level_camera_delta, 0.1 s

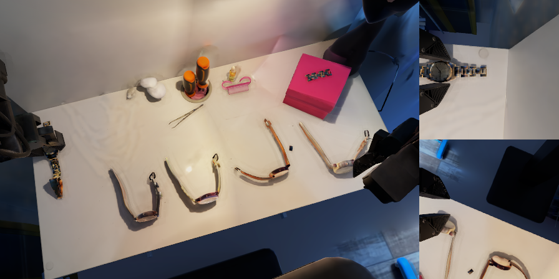R 295 609 144, -8 99 -6, -61 0 79, 22. L -348 680 227, -6 98 17, 95 0 31, 34. Camera 698, 0 94 34, 100 0 0

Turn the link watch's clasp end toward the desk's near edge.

R500500500500500500501 L502474496502500500487
